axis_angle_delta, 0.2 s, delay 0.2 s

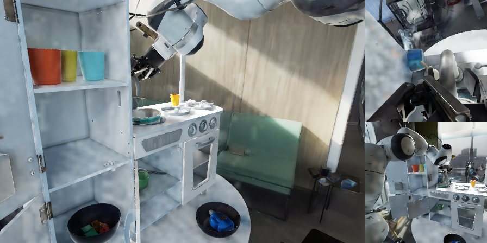R 816 48 597, 66 36 -66, 17 -93 -33, 45. Camera 46 472 672, 72 -64 -27, -66 -75 4

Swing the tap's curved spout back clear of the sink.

position: 1.9 -1.0 -0.1; rotation: -0.63 -0.42 0.65 17.1; gripper: 4.5
